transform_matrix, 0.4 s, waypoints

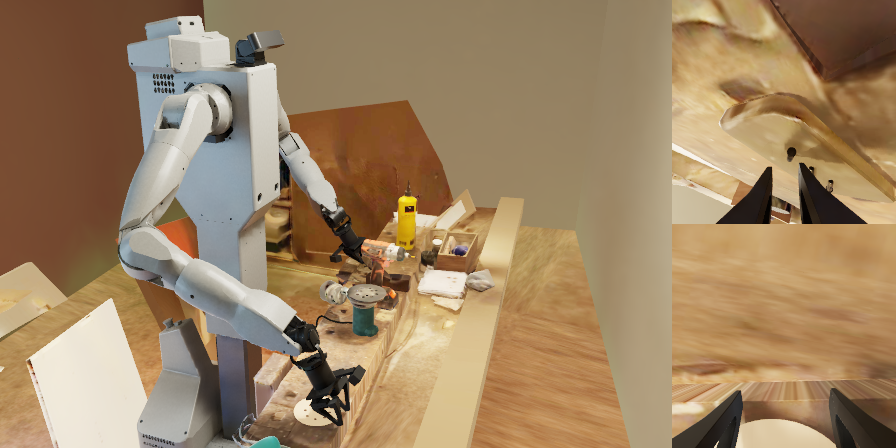R 559 -510 18, 48 3 -88, -1 -100 -4, 56. L 352 333 41, 46 24 -86, -78 57 -26, 17. Camera 955 -1660 944, -32 88 -34, 94 34 0
right matrix: 0.879 -0.008 0.477 0.559 -0.024 -0.999 0.027 -0.510 0.476 -0.036 -0.879 0.018; gripper: 0.056
left matrix: -0.430 -0.777 0.459 0.352 -0.783 0.574 0.239 0.333 -0.449 -0.257 -0.856 0.041; gripper: 0.017

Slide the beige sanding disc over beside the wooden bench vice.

right matrix: 0.877 -0.010 0.481 0.560 -0.025 -0.999 0.024 -0.512 0.480 -0.033 -0.877 0.017
left matrix: -0.430 -0.778 0.458 0.352 -0.783 0.574 0.239 0.332 -0.449 -0.256 -0.856 0.041; gripper: 0.018
